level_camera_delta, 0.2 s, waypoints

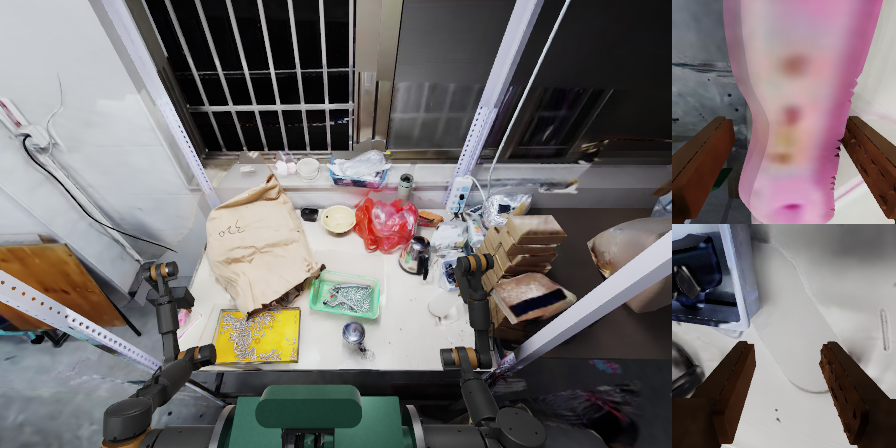R 450 1076 561, 1 99 17, 10 17 -98, 29. L -656 1158 525, 1 100 -2, 100 0 6, 49. Camera 1179, -2 76 64, 100 3 0

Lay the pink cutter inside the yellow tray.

R500500499500501500499 L540450470501500501457
